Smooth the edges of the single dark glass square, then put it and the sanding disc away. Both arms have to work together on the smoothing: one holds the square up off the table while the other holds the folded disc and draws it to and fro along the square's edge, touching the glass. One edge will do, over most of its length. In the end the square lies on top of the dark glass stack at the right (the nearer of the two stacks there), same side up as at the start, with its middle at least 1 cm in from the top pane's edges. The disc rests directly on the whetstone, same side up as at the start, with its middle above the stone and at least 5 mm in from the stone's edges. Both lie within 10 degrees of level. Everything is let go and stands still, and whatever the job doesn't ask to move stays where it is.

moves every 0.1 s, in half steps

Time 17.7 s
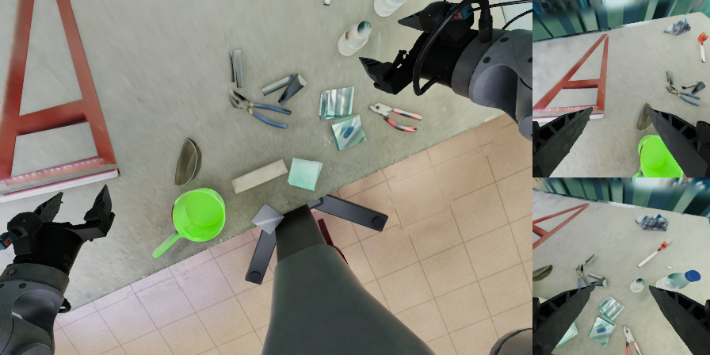C601 R549626284460582540574503567082e635541219 L419625221490583554599501516083e420537115

R487510477496498495500 L504506500497502501500
R476522456491498491500 L511512501494504499500
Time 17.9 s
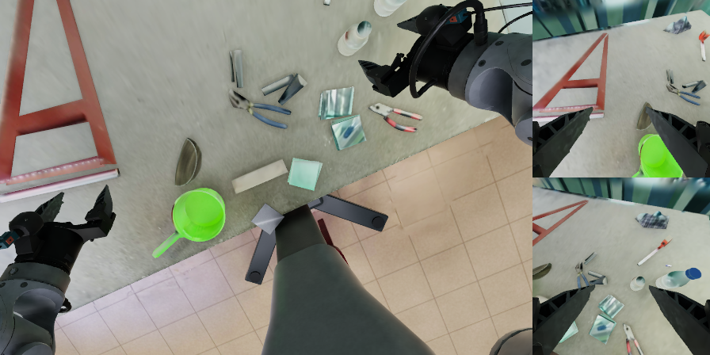C601 R548627282462584539574502567082e635542220 L420626221490584553599502516083e419538116

R451536417487494486500 L520524504488510498500
R439548393483492482500 L527534505485514499500
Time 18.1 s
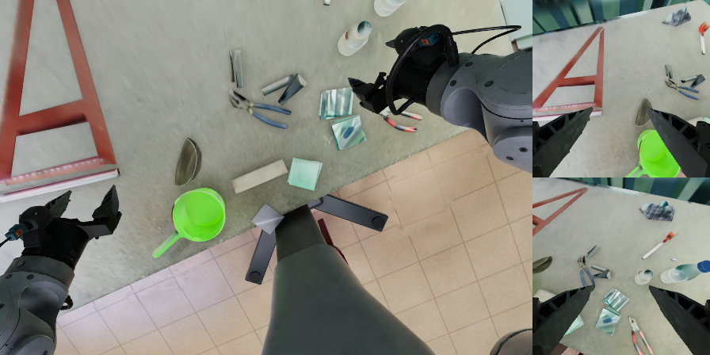C601 R546630277467587537574500567082e634545222 L421628220492586550599502513083e418540117

R427552377478488482500 L536544508480518499500
R426552379478488482500 L543550509476520499500
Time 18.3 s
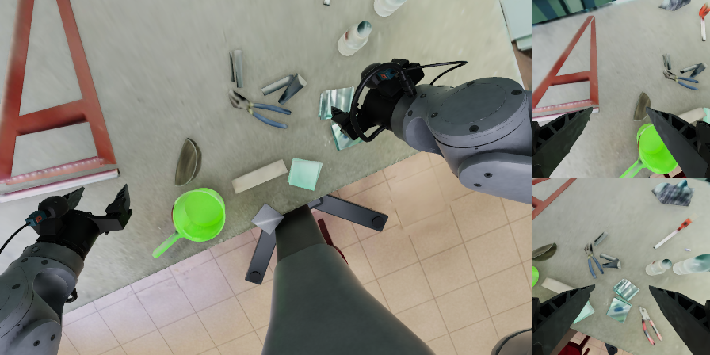C601 R539637263475593528572499569082e629554231 L425634220496591541600502505083e416547122

R426554379480490483500 L545552513477520497500
R426554375482490483500 L545554513479520498500
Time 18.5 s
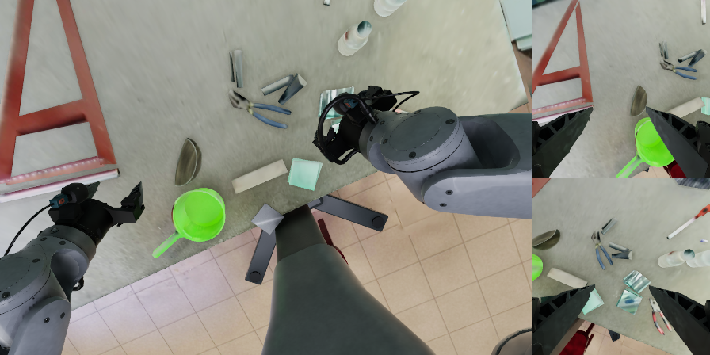C601 R534642252482596522571498570082e622564238 L430639221499594534600502497083e414554127

R427554373481488485500 L544554512479518498500
R428554371478488486500 L544556510480518496500
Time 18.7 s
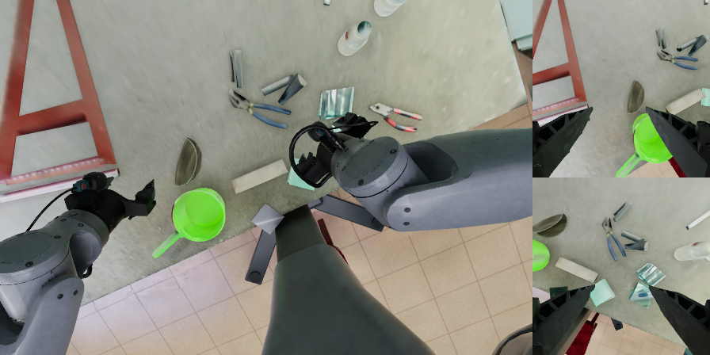C601 R528647240487598515569498573082e613575243 L434645222502597526600501491083e412561133

R433556374479492484500 L543556509481518497500
R435558375482492483500 L538556509480516499500
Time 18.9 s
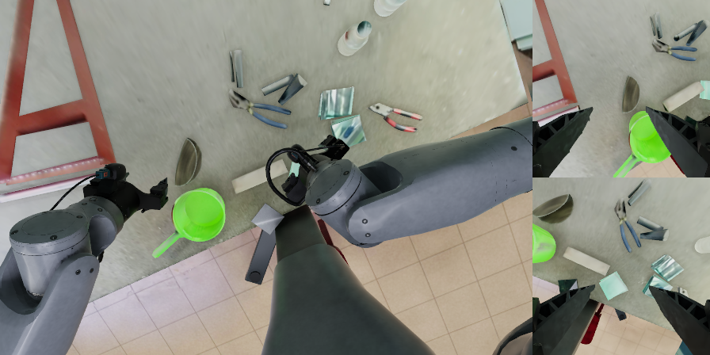C601 R523652231492599510568498573082e605583245 L437650222504598521599499487083e412563138

R438558374482490486500e361558531 L536554510482516500500
R440556375482490486500e355536530 L533554511482516500500
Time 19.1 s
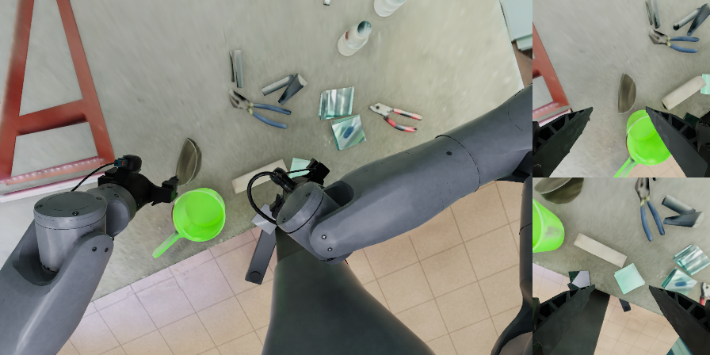C601 R517660215499600501566500575082e588591248 L442657222506599512598497480083e411564148

R442554388488490484500 L533552506482516500500
R442556388488492484500 L530548507484514500500
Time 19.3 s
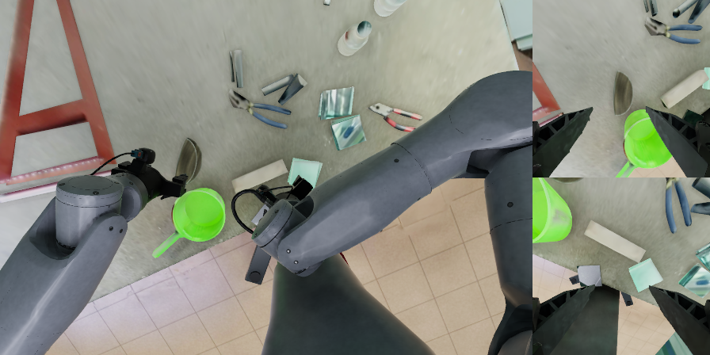C601 R512665204505600497564499577082e575595248 L445662223506600506597495476083e411564156

R447554383485492485500 L525540504487512500500
R451554383485492485500e379528463 L520534504489510499500
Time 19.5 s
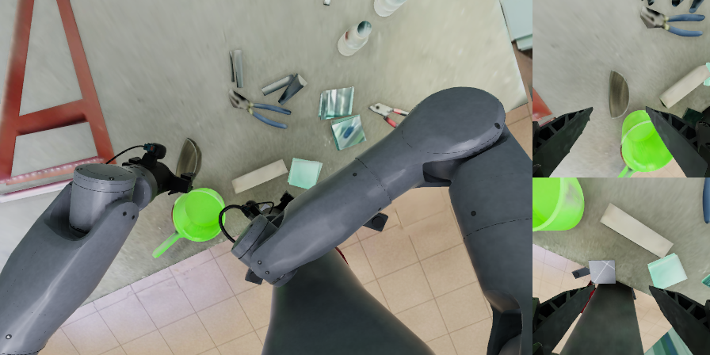C601 R507671193511599492563500578082e564599245 L448666223507600501596493472083e411565161

R462540410490496490500e399508476 L512524504493506501500
R470526446496496495500 L508516502495504502500e504486536
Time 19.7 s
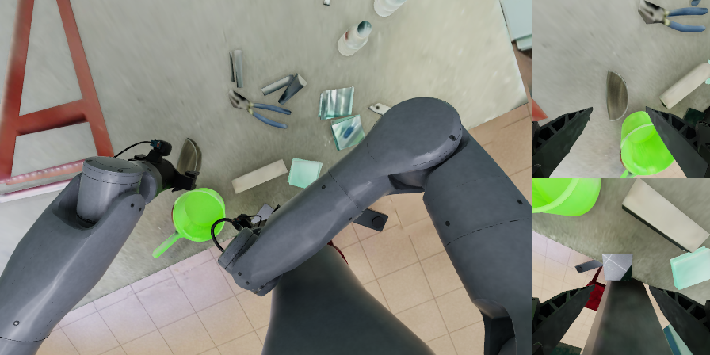C601 R504675185514598489562500579082e555600242 L449668223507600499595493471083e412565165

R483512477 L504508500e500484525
R494504490e482496500
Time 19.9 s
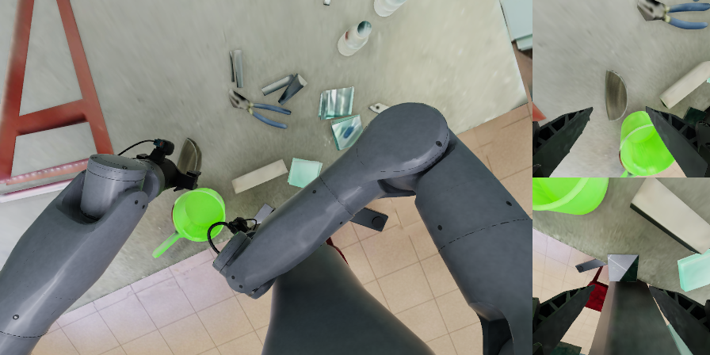C601 R503676183515598488561500579082e553600241 L449669223506600498595493470083e412564167

Re491492504
hold
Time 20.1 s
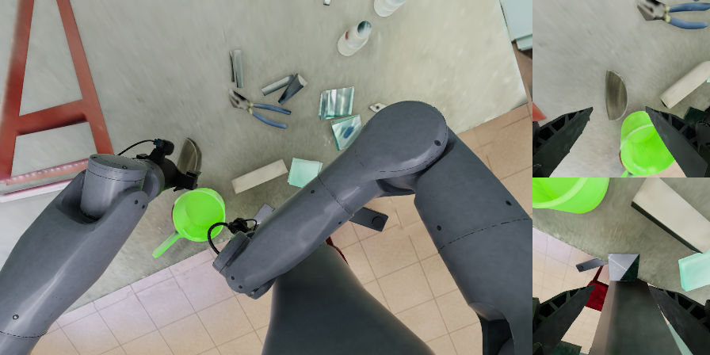C601 R503676183515598488561500579082e552600242 L449669223506600498595493470083e412564167

hold
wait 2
R500516500504500502500 L497530496500498500500
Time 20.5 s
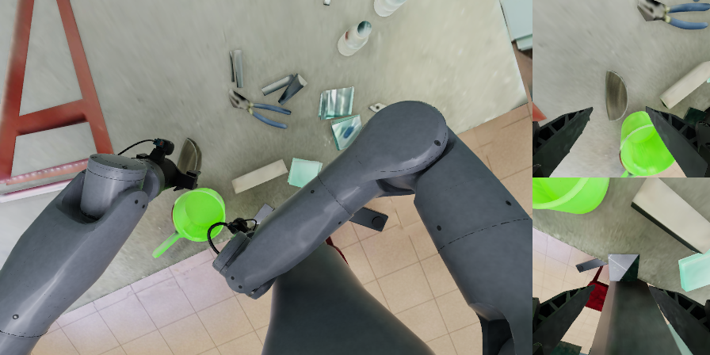C601 R502676183514598489561500579082e552600241 L449670224506600498595493470083e412564168

R501534503504500505500 L494560494500496500500
R504554500503502506500e489494503 L497576489498496499495
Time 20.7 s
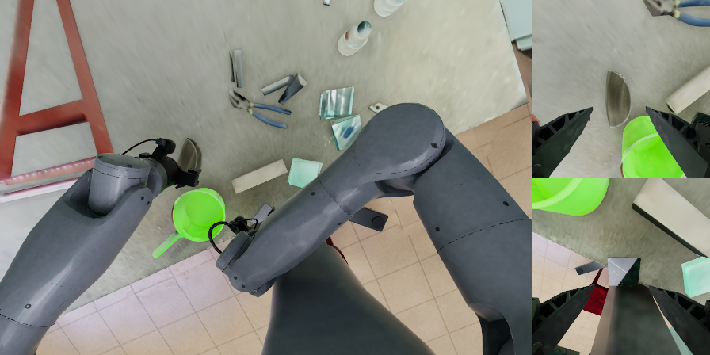C601 R502680183512599490561501579082e552600241 L448676224507600499596493472082e413566169

R508568502505502507500e486494501 L498576490498498499495e514516537
R504556509507498504500 L500566491e515510540
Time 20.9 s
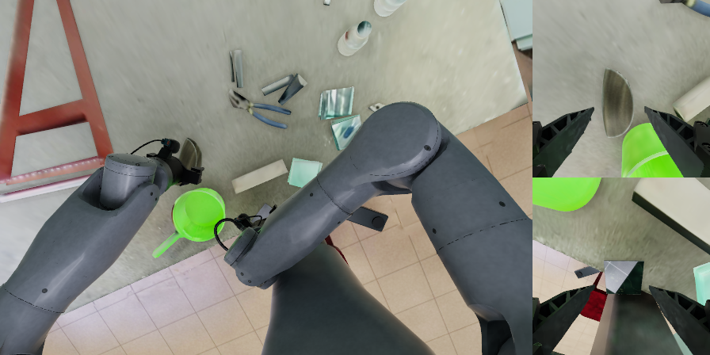C601 R503687183509599492562501579082e550599241 L449684223507600499596492473079e415568172

R505540503 L496554495
R501518498 L498528499
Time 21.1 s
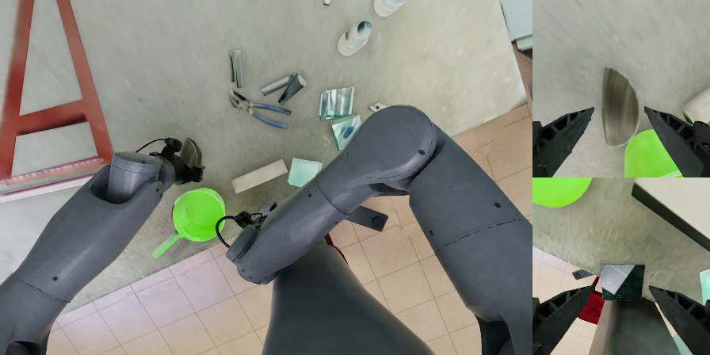C601 R503689184509599492562500579082e550600241 L448687223507600499596493472079e416569175

R504506497 L500512496
hold
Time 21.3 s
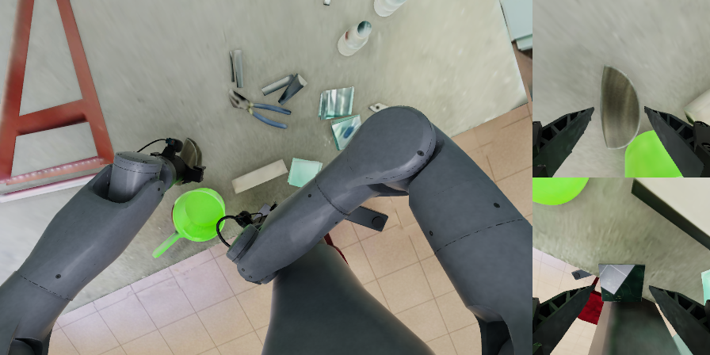C601 R503690184510599492562500579082e550600240 L448688223507600498596493472079e416570175

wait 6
R500504500 L500502500
R500506500 L500506500
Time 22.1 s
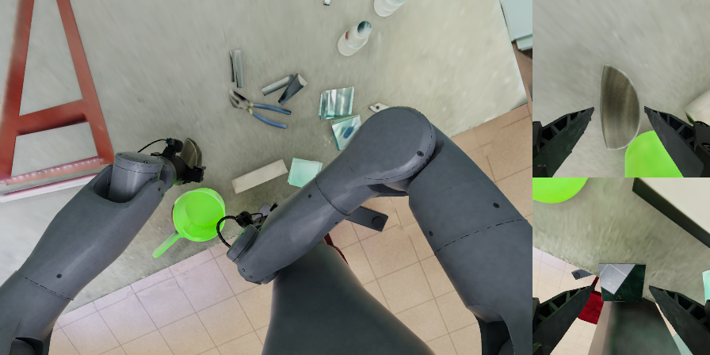C601 R503691183510599492561500579082e550600240 L448689223507600498596493472079e416570175

R500506500500502500500 L500506500
R500508500 L500506500
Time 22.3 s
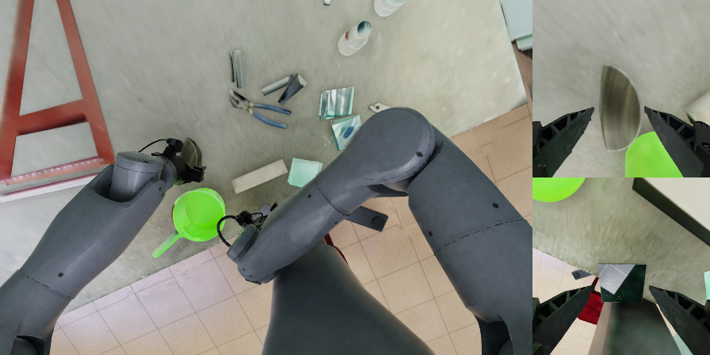C601 R503691183510599492561500579082e550600240 L448689223507600498596493472079e416570175

R500508500e486490504 L500508500e503492515
R500508500e483488507 L500508500e504490518
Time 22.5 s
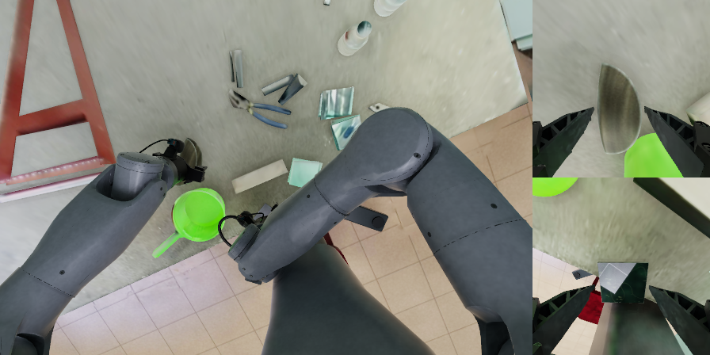C601 R504692182510599492562501579082e549600240 L448691222507600498596493472079e417570177

R497506505 L497504501
R500500500 L500500500
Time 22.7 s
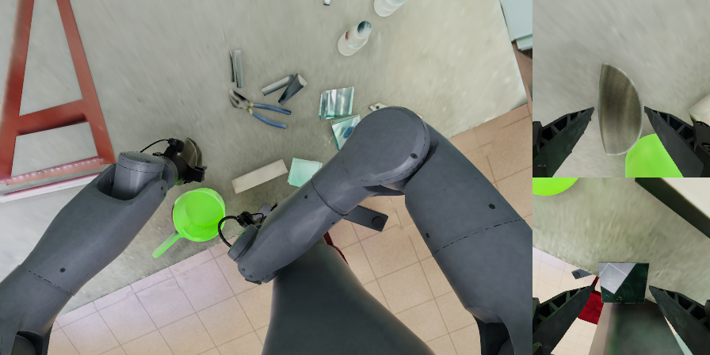C601 R504692182510599492561500579082e548599241 L448691222507600498596493472079e417570178

L500500500
R500498500
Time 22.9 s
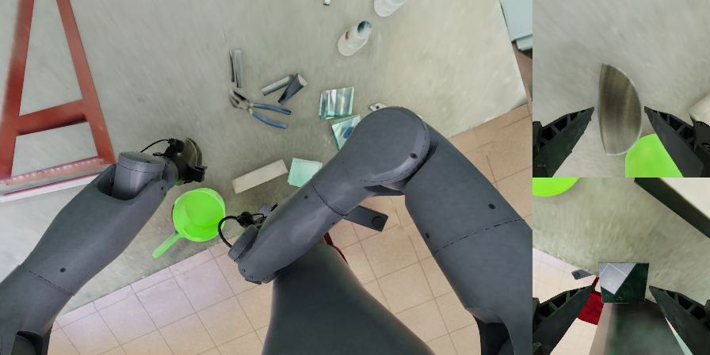C601 R503692182510599492562500579082e548599241 L448691222507600498596493472079e417570178

hold
R501500503500500500473 L500500500500500500464
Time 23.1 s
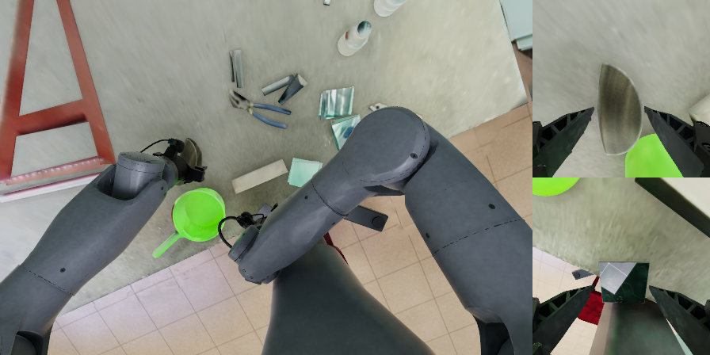C601 R503692182510599492562500579082e548599241 L448691222507600498596493472079e417570178

R501500503500500500473 L500500500500500500464
R501500503500500500483 L500500500500500500477
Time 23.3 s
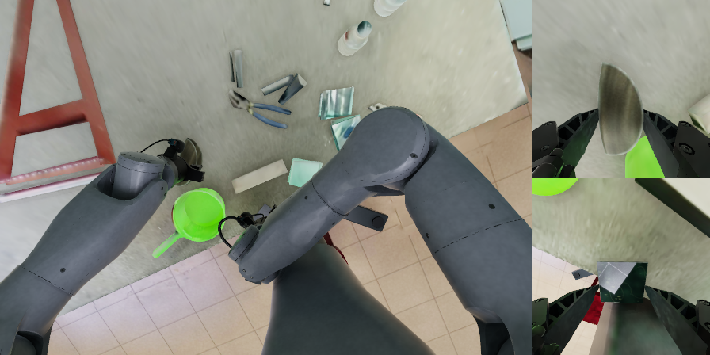C601 R504692182510599492562500579069e548599241 L448691222507600498596493472055e417570178

R499500502500500500487 L499500502500500500489
R499500502500500500487 L499500502500500500489
R500500500500500500487 L500500500500500500489
R498486504 L500486500
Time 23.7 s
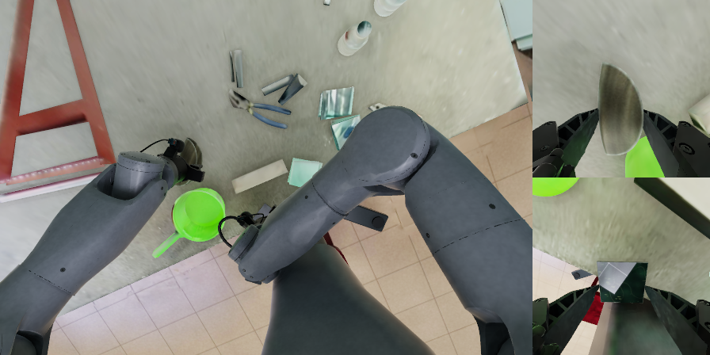C601 R504692182510599492562500579069e548599241 L448691222507600498596493472055e417569178

R496472507 L500472500
R486452526 L496452507
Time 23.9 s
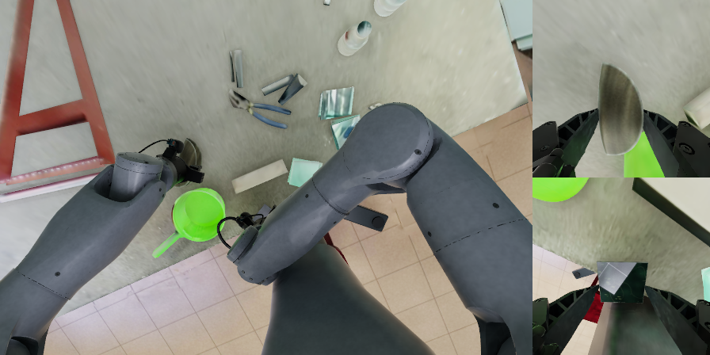C601 R503689183510599492561500579069e548598242 L449689222507600498596493472055e416568177

R478440545 L494438515
R481460535e491464529 L494458515
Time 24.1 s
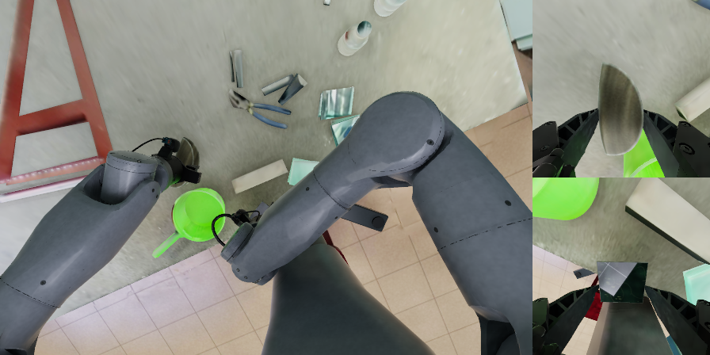C601 R501683187510599492562500579069e548595245 L448682224507600498596493472055e415565176

R492486516e491480513 L496484507e497482505
Le501488507
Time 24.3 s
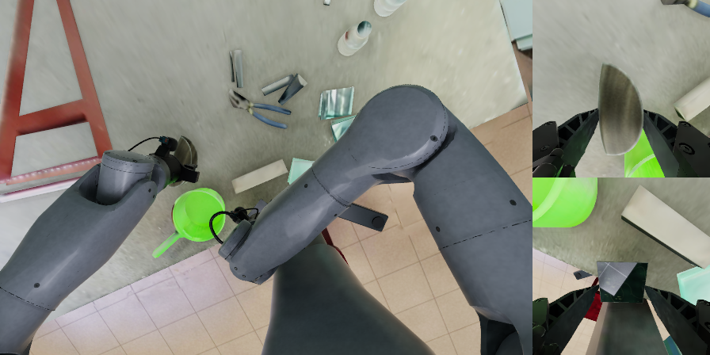C601 R501682189510599492562500579069e547593246 L448681224507600498596493472055e415563176

hold
hold
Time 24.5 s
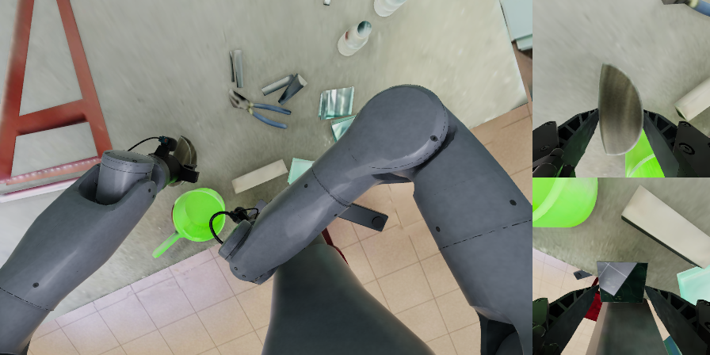C601 R501682188510599492562500579069e548592247 L447681224507600498596493472055e415563176

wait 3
R499492522502488510490 L517484511508512493490
R500482543503476520490 L534468521516522488490
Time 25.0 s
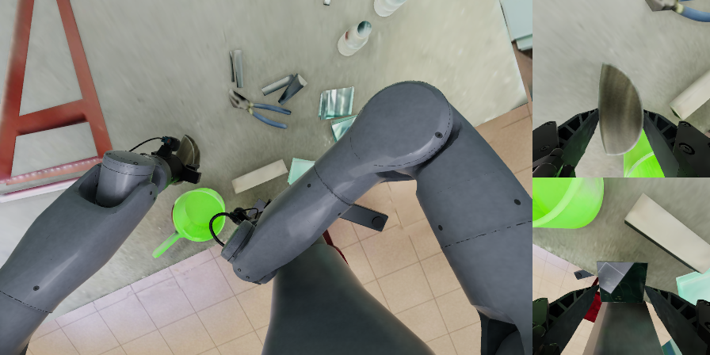C601 R500681190505600493556503582069e549590249 L451679226510599501594491466055e414562176

R507470581507462533490 L554444535525538479490
R508460604508452545490 L570428546533550472490
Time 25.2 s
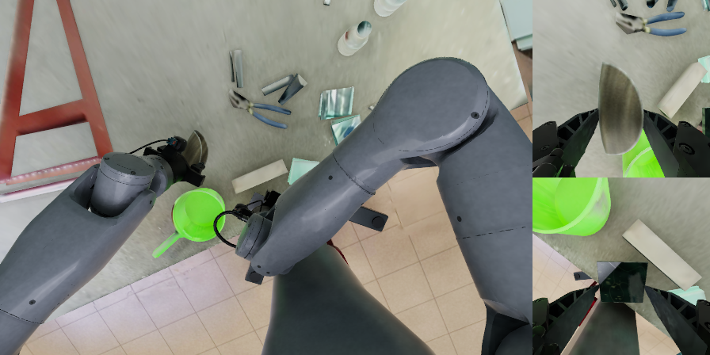C601 R499679195495600494546507588069e553587253 L455675228517598506589488455055e414560175

R516456619509450548490 L576420554536554471490
R517456625510450546490 L575420551536554471490
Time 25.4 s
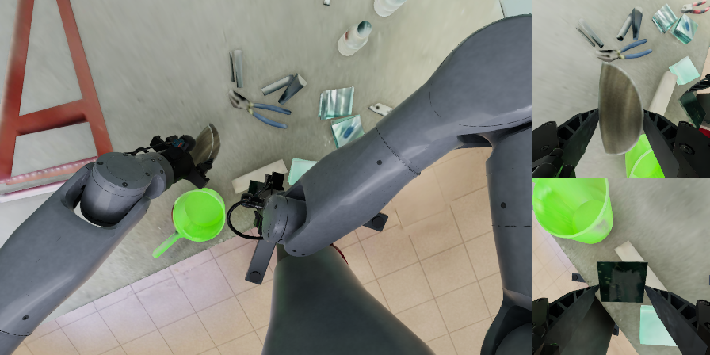C601 R499673208473596493520513597068e567574260 L466665235533593516572486433055e413555174

R518456623510450546490 L577420552538554471490
R517454627511452547490 L577420552538554471490
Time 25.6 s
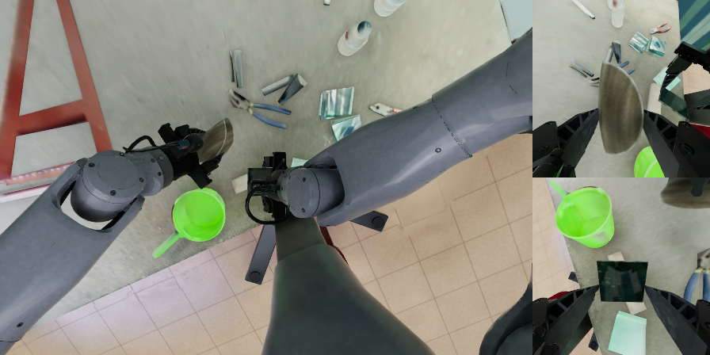C601 R500668218458590488497512599068e579565263 L475657240548586520556489418055e413553175

R517458622511456544490 L576436549532548474490
R515460621511458542490 L574450553530544477490
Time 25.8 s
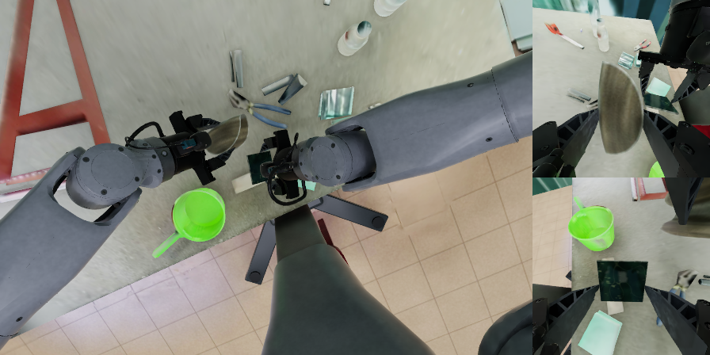C601 R501664228446582481477507597068e588557262 L483650245559578520540494408055e414552178

R513472595510470532490 L555488536518526487490
R512482572508482520490e535488489 L534520521505508496490
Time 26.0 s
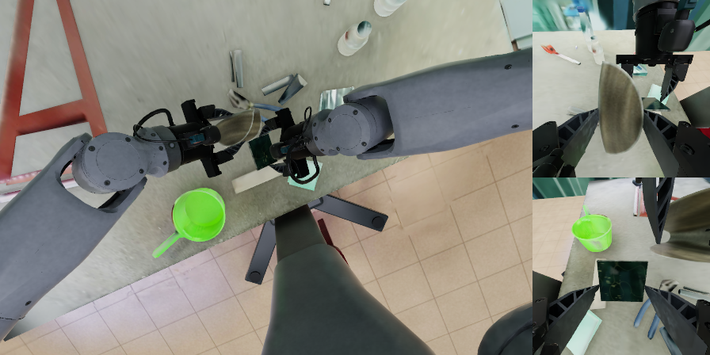C601 R502661236440577478467502594068e592554261 L488650248563575520533497406055e416554182

R506492535502490508490 L517522507
R501498519 L505508503
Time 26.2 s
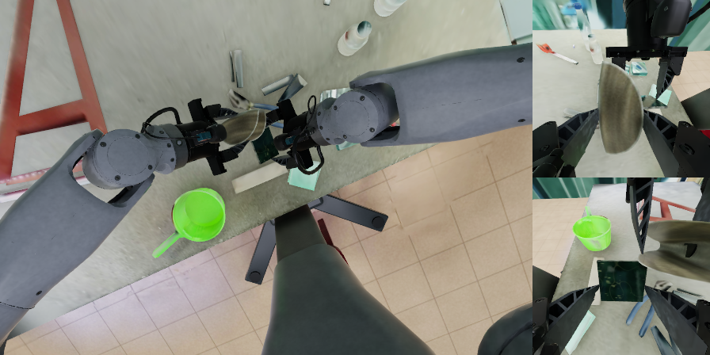C601 R502660239439576477465500593068e594554261 L490651248564575519532497405055e417555183

L498500504
L498500504
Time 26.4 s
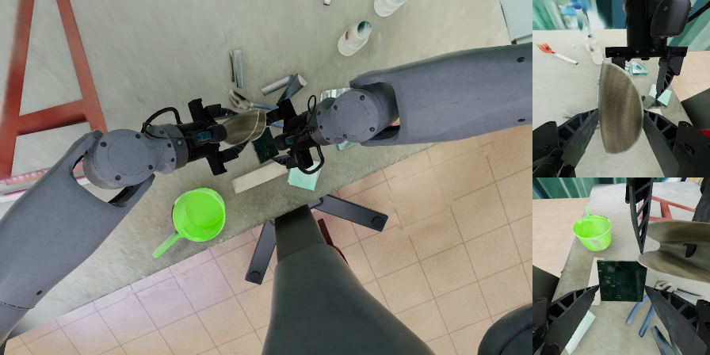C601 R502660240439575477464500593068e594554261 L490651248564575519532497405055e417555184

L498500504
L498500504
hold
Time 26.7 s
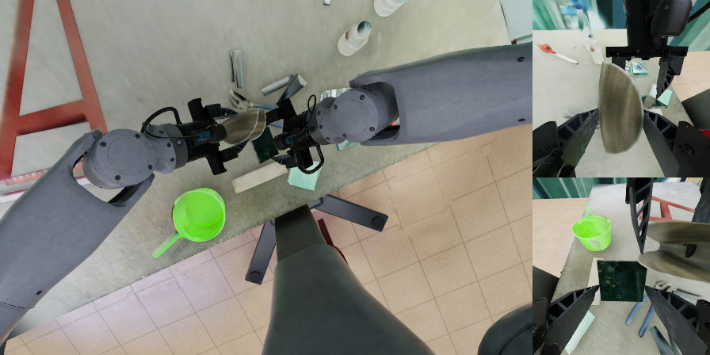C601 R502660240439575477465500593068e594554261 L489651249564575519532497405055e417555184

hold
hold
hold
hold
R498498499
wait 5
R497496501
R496494500
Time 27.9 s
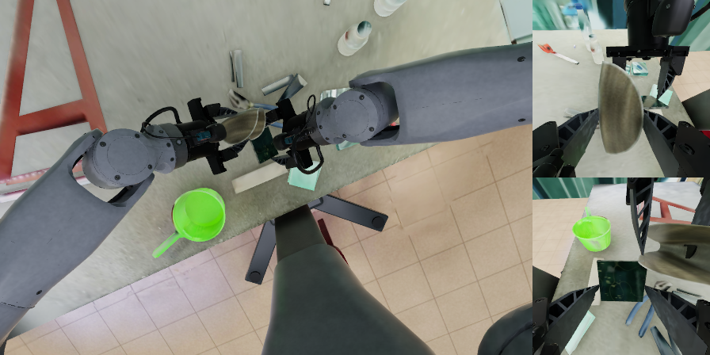C601 R502660240439576477465500594068e594554261 L489651249564575519532497405055e417555184

R496494500
R496496498
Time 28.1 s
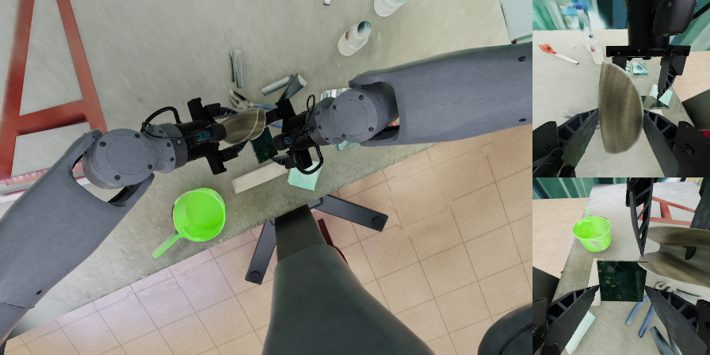C601 R502660240439576477465500594068e594553261 L489651249564575519532497405055e417555184

R496498498
hold
hold
R496498498
R496498498
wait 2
L504500488
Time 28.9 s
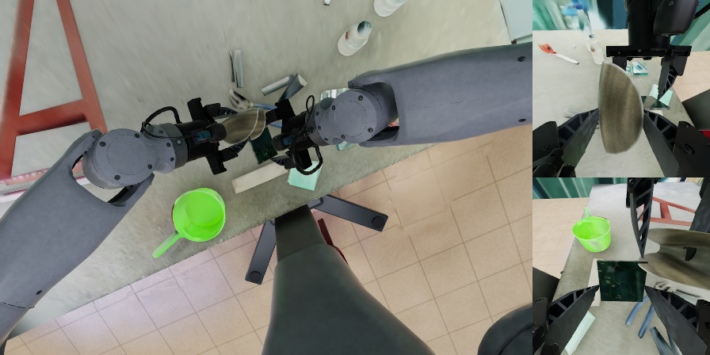C601 R501659239439576477465500594068e594553261 L489651249563575520533497405055e417555183

L509500475
L519500447
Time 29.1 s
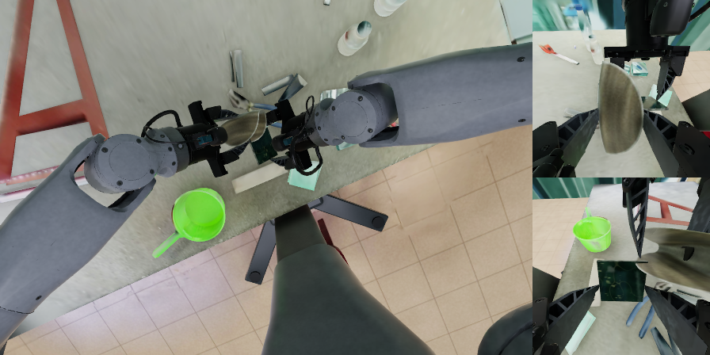C601 R501659239439576477465500593068e593554261 L490651247563575521533498406055e416555182

L528500426
R498498504 L532502415
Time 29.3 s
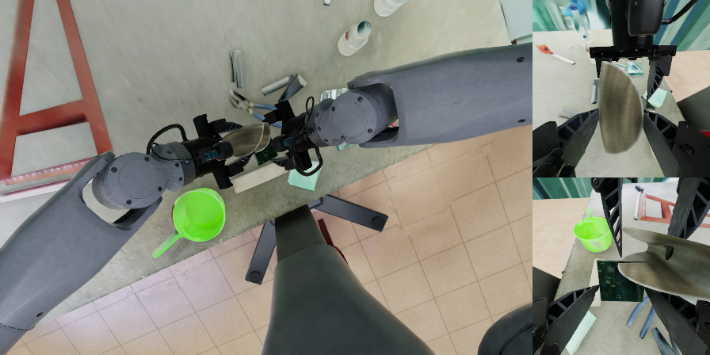C601 R502659239439576476464501593068e593554261 L493651240563575521533499406055e414554178

R499498506 L533502413
R499498506 L526500430
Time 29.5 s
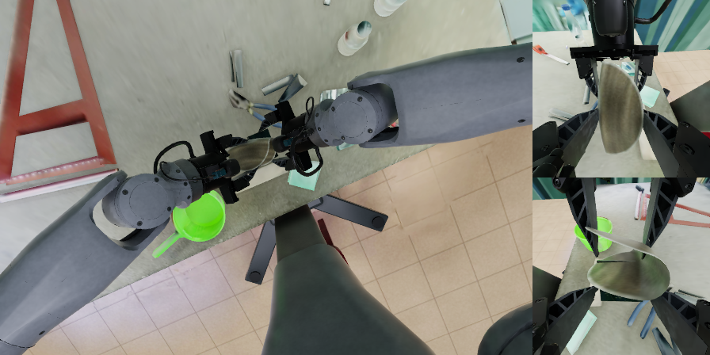C601 R502660238439576476464501593068e593554261 L495651233563575521533499406055e413554175

R499500506 L519500447
R499498506 L506502485
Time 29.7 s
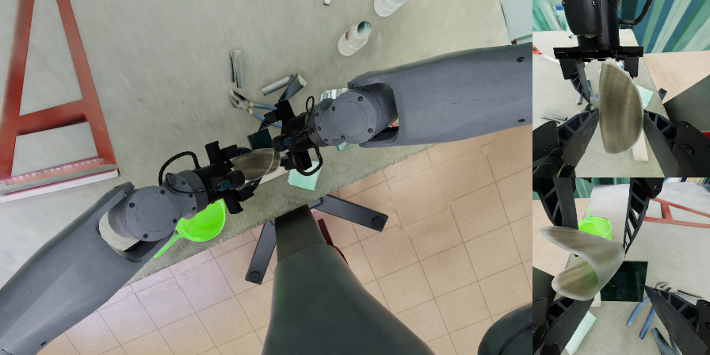C601 R501659239439576476464501593068e593554261 L497651230563575520533498405055e412554173

R500500504 L494502511
R501502503 L481502544
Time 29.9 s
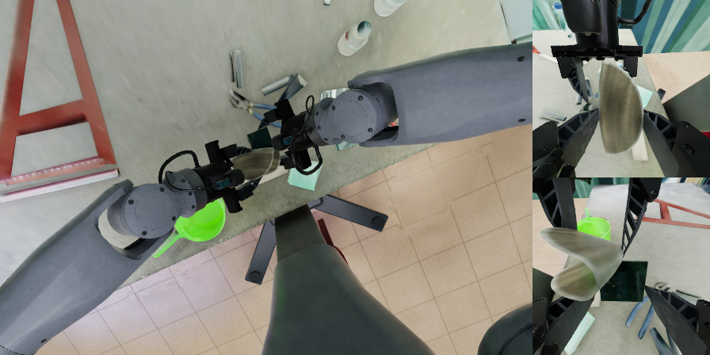C601 R501659240439575477465500594068e593553261 L496651231564575519532496405055e413554174

R502502501 L472500569
L470500582e513510532
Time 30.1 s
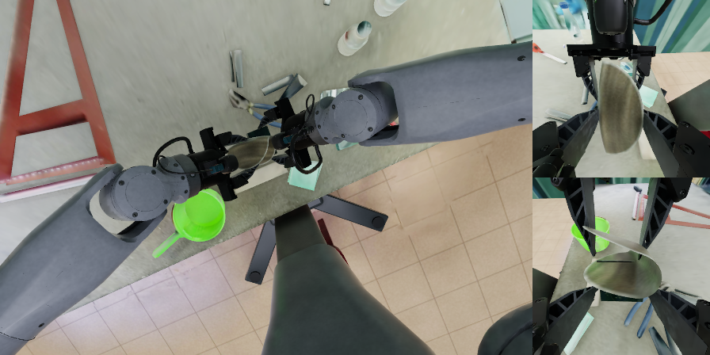C601 R501659240439576477465500594068e594553261 L494651237564575518532496405055e414555178

R502500496 L470500582e514512533
R502500496 L476500562
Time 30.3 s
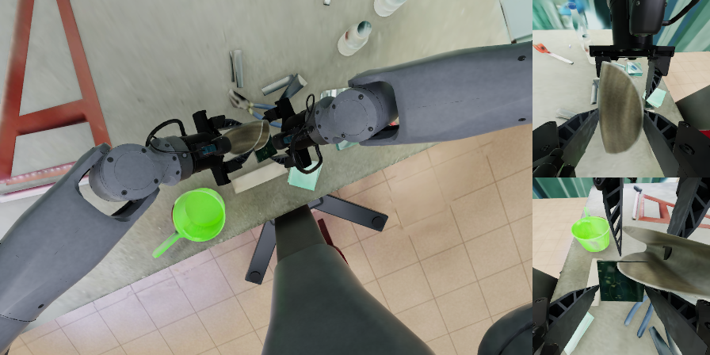C601 R501659240439576477465500594068e594553261 L491651245564575519532496405055e415556180

R502500496 L483500545
L497500510
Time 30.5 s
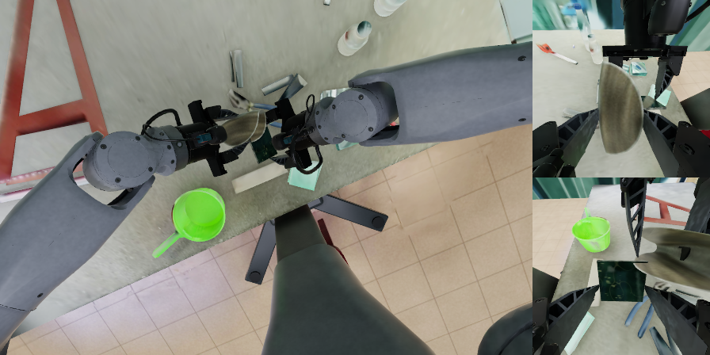C601 R501659240439575477465500594068e594553261 L490651248564575519532497405055e416556182

L507500483
L517500450
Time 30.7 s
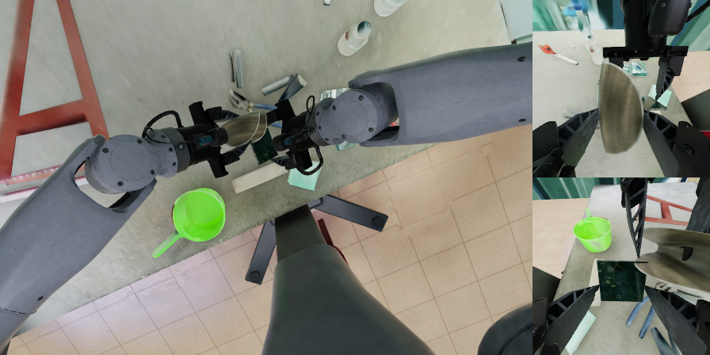C601 R502659239439575476464501593068e594554261 L490651247563575520533498406055e416556182

L525502427
R500502504 L531502417
